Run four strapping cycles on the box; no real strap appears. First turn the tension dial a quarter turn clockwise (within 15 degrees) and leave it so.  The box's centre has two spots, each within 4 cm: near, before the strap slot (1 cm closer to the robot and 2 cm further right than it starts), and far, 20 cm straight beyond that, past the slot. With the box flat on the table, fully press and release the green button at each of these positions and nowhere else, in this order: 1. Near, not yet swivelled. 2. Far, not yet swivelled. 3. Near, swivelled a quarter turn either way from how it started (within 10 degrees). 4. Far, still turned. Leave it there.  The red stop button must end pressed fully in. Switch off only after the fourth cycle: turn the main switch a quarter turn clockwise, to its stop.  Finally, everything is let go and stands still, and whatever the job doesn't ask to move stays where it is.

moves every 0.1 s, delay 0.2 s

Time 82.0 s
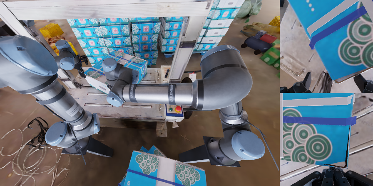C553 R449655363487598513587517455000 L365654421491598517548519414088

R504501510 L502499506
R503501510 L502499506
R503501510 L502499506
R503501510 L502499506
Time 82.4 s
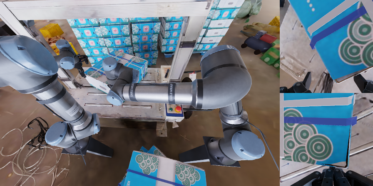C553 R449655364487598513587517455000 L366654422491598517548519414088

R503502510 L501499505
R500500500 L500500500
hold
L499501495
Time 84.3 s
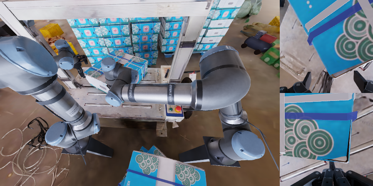C553 R448655363488598513587517454000 L365653420491598517548520414087

R499499497 L500488501
R499499497 L500489501
R499499498 L500490501
R499499498 L500490500
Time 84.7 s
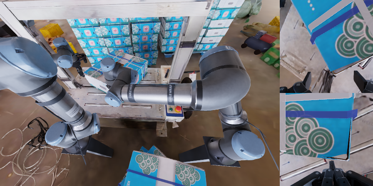C553 R448655362488598513587517454000 L365650420491598517548520414087

R499499498 L500491500
R499498499 L500492500
R499498499 L500493500
L500494501
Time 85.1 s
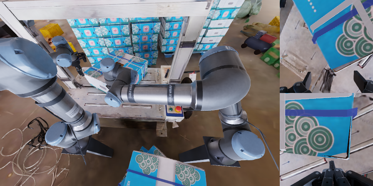C553 R447655362488598513587517454000 L365648420491598517548520414087

L499494501
R500499499 L499494501
L500495501
L500495500
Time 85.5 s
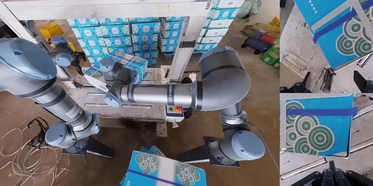C553 R447654362488598513587517454000 L365646420491598517548520414087

R500499499 L500495500
L500495500
L500495501
L500495501
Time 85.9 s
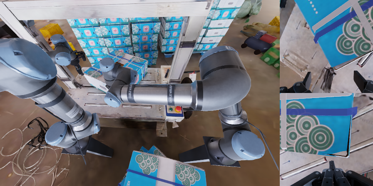C553 R447654362488598513587517454000 L365645420491598517548520414087

R500500499 L500495501
L500495501
L500496500
L500497500
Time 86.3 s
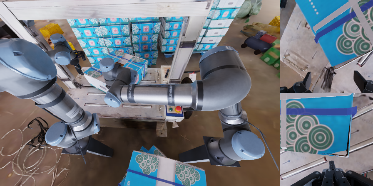C553 R447654361488598513587517454000 L365644420491598517548520414087

L500498500
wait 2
R502500499500499500500
R511500496
R525500490500497499500
R543500484499496498500
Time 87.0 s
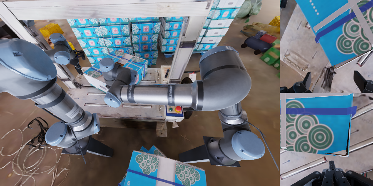C553 R447654361488598513587517454000 L365644420491598517548520414087

R562501477499494497500
R580504470499493496500
R596508464499492496500
R610512460499491495500
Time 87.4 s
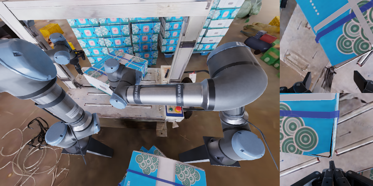C553 R456654358489599513589515457000 L365644420491598517548520414087

R621517457499491495500
R596515467500493496500
R600519466500493496500
R603523466500493496500
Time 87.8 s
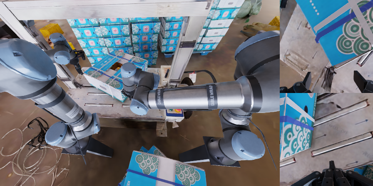C553 R481656349492599511592512463000 L365644420491598517548520414087

R610527465499492496500
R612530465499492496500
R604530467499493496500
R589528472499494496500
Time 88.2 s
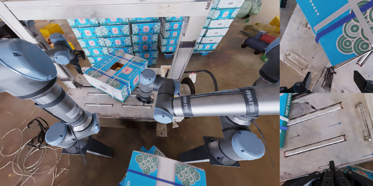C553 R506661341495599511595508468000 L365644420491598517548520414087

R567522479499496497500
R544515486500497498500
R525509492
R513505496
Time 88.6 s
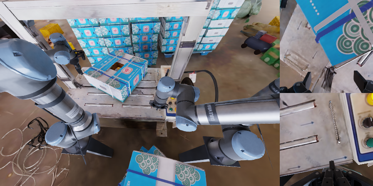C553 R530668334498599510596505473000 L365643420491598517548520414087

R506502498
R502501499
hold
hold
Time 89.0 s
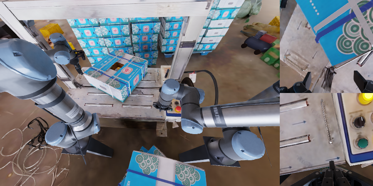C553 R533669333498599510597504474000 L365644420491598517548520414087

R523504508500498499500
R566511518499495497500
R588515521499494497500
R578514518499495497500
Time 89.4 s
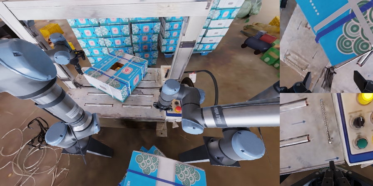C553 R536669333499599510597504476000 L365644420491598517548520414087

R556510511499497498500
R532506506
R516503503
R507501501
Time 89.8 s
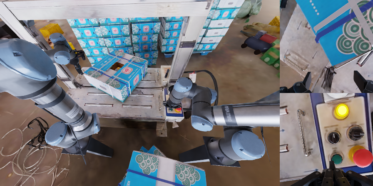C553 R553673338501600509598501479000 L365644420491598517548520414087

R503501500
hold
hold
hold
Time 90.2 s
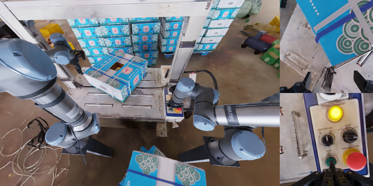C553 R555673338501600509598501480000 L365644420491598517548520414087

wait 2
R499501500
R499502501
R499503501
R499503501
R500503501
R500504500
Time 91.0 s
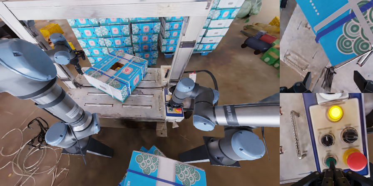C553 R555673338501600509598501479000 L365644420491598517548520414087

R501504500
R501504500
R501504500
R501504500
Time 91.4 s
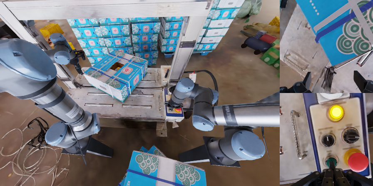C553 R555674338501600509598501479000 L365644420491598517548520414087

R501504500
R501504500
R501503501
R501503501
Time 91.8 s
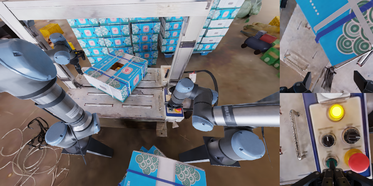C553 R555675338501600509598501479000 L365644420491598517548520414087

R501503501
R501503500
R501502500
R502502500
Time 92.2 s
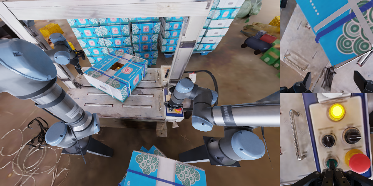C553 R555676338501600509598501479000 L365644420491598517548520414087

R502501500
hold
R502501500
R502501500
R502501500
R502501500
R502501500
R502501500
R502501500
R502501500
R502501500
R502501500
R502495499
R502489499
R502483498
R500478498
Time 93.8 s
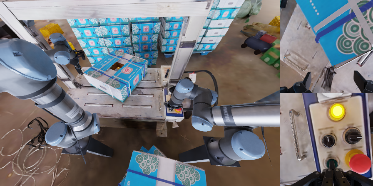C553 R555676338501600509598501479000 L365644420491598517548520414087

R499482499
R499487499
R499492500
R500495500
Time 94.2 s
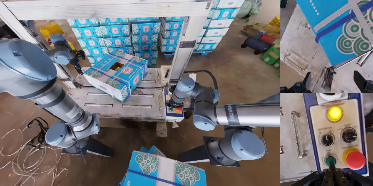C553 R555671338501600509598501479000 L365644420491598517548520414087

R500497500
hold
hold
hold
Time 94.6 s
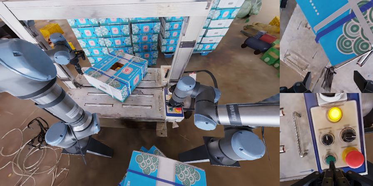C553 R555670338501600509598501479000 L365644420491598517548520414087

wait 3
L501498507500502501500
L506496524498510504500
L515493549496521507500
L528491576493534512500
L543492598491544515500
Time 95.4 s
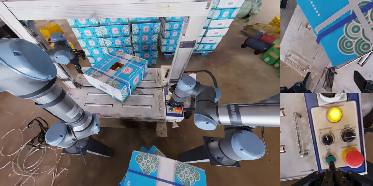C553 R555670338501600509598501479000 L365643422490598517545520413087

L558496610490550518500
L550498587492540514500
L557503583492539514500
L556505572492535513500
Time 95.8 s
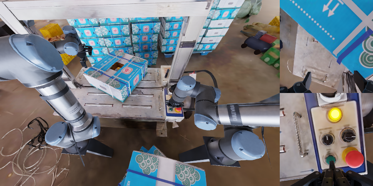C553 R555670338501600509598501479000 L374641443484598515513517402087

L550506559493529511500
L537505541495521508500
L524504525497513505500
L513503513499507502500
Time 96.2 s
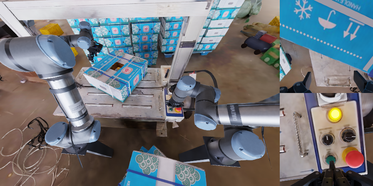C553 R555670338501600509598501479000 L387642462477596514480510403087

L507502506499503501500
L503501503
L502500501
hold
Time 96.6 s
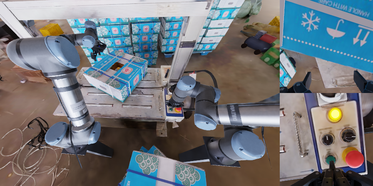C553 R555670338501600509598501479000 L391643466476596514474508404087

hold
L500500503500501500500
L502498511500504501500
L506496524499508503500
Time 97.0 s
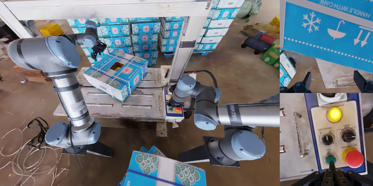C553 R555670338501600509598501479000 L391643466476596514474508404087

L510493539498513504500
L516491552497518506500
L521491564496522508500
L527492571495526509500
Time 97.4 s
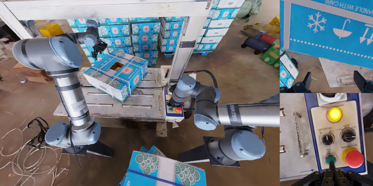C553 R555670338501600509598501479000 L392642471475596515468506405087

L532494574494529510500
L536496573494531511500
L540499569494531512500
L541502563494531512500
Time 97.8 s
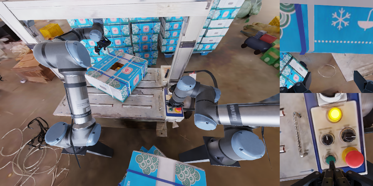C553 R555670338501600509598501479000 L398640487472594517449500414087

L541504555494530511500
L539506546494527511500
L535507536494524509500
L530507527495520508500
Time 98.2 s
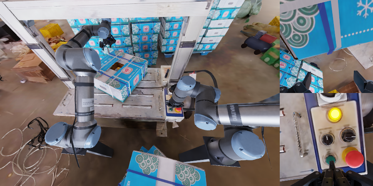C553 R555670338501600509598501479000 L409640505467592520427489432087

L522506518496514506500
L514504511498509504500
L508503506499505502500
L504502503
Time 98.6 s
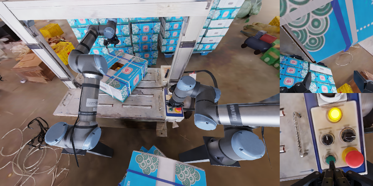C553 R555670338501600509598501479000 L416641511464591522419481445087

L501501501
hold
hold
hold
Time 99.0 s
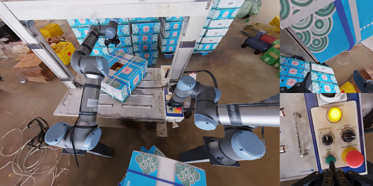C553 R555670338501600509598501479000 L417642512464591522418480447087

R488497504501500501500
R458489512502503503500
R415480522504506506500
R374474529506509510500 L500497500
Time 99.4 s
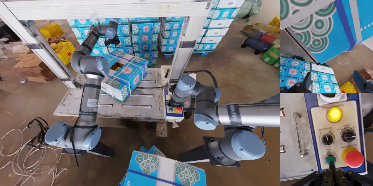C553 R554670338501600509598501479000 L417642512464591522418480447087

R390479525505508509500 L500497500
R375480524505509510500 L500498500
R377484520504509510500
R392488516504508509500
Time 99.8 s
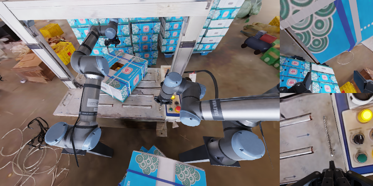C553 R528664344494599514596509473000 L417642512464591522418480447087

R420492511503506507500
R449496507502503504500
R472498503
R486500502
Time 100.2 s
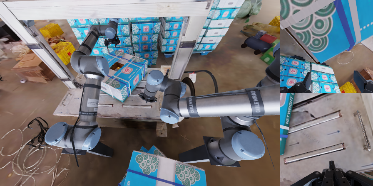C553 R504661348489598517593517468000 L417642512464591522418481447087

R493500501
R497500501
hold
hold
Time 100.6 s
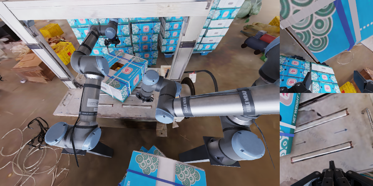C553 R501661348488598517593517467000 L417642512464591522418481447087

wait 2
R493498501500501501500
R472494507501502502500
R442487514502504504500
R410482520503507506500
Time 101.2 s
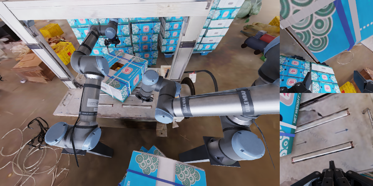C553 R500661349488598518593518467000 L417642512464591522418481447087

R386479525504508508500
R372478526505510510500
R398484520504508508500
R402486517504507508500
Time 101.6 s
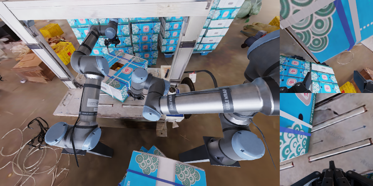C553 R477656354483596521590524463000 L417642512464591522418480447087

R414490514503507507500
R429492511502505506500
R450495507502504504500
R470497504501502503500
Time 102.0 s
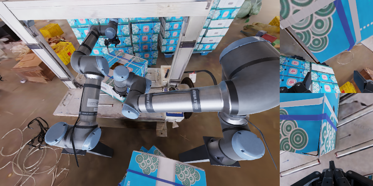C553 R454653358478594525585531458000 L417642512464591522418480447087

R485499502
R493500501
R497500500
hold
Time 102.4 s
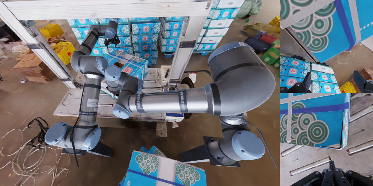C553 R447652359476593527584533457000 L417642512464591522418480447087

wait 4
R504504503 L499506500
R508508505 L499511500
R512512508 L499516499
R515514510 L499518499
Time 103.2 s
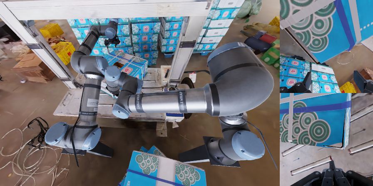C553 R447653359476593527584534457000 L417643512464591522418480447087

R516515511 L499518499
R515513510 L499515499
R511509508 L499516499
R507506506 L499517499
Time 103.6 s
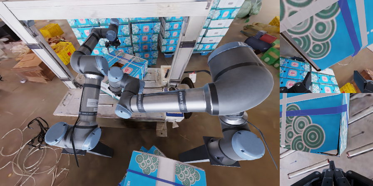C553 R449656361476593527584534457000 L417648511464591522418480447087

R504503505 L499518499
R503502504 L499519499
R502502504 L499520499
R502502503 L499515499
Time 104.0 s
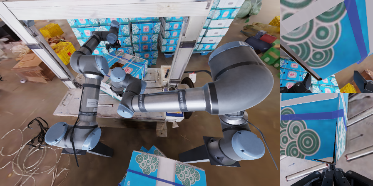C553 R451658362476593527584534457000 L417653511464591522418480447087

R501502502 L499510497
R501502502 L499506496
R502501501 L498502496
R503500501 L497499497
